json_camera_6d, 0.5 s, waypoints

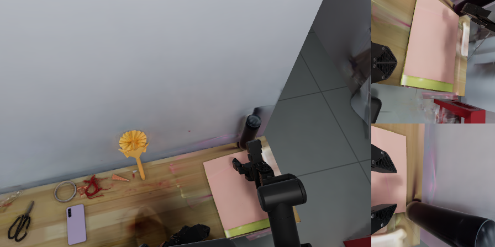R 233 142 1216, -16 -18 97, 96 -26 11, 53. L 72 382 1088, 61 -2 79, 48 80 -35, 0. Camera 1252, -2 -48 -88
{"right": {"position": [0.233, 0.142, 1.216], "rotation": [-0.232, -0.949, -0.212, 0.959, -0.259, 0.111], "gripper": 0.053}, "left": {"position": [0.072, 0.382, 1.088], "rotation": [0.627, -0.594, -0.504, 0.482, 0.804, -0.348], "gripper": 0.000}}

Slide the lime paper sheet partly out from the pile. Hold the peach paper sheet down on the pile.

{"right": {"position": [0.186, 0.127, 1.291], "rotation": [-0.233, -0.964, -0.127, 0.964, -0.246, 0.101], "gripper": 0.052}, "left": {"position": [0.180, 0.404, 1.136], "rotation": [0.800, -0.356, -0.483, 0.099, 0.872, -0.479], "gripper": 0.000}}
